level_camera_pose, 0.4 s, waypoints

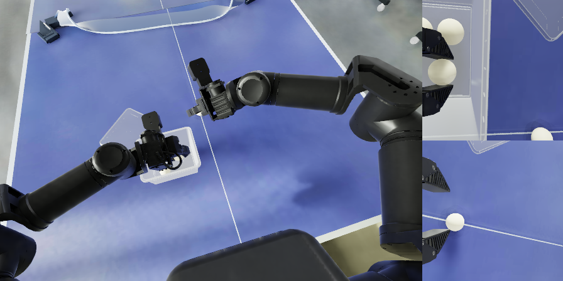R -45 639 434, -31 85 43, 85 5 52, 57. L -122 708 270, 8 97 23, 95 -14 29, 39. Camera 747, 0 91 42, 100 0 0
R489660358469585543585505552057 L469677318508597523595486529039

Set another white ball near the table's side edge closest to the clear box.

R484647343467590529587517546052 L464644311505597524594487530035
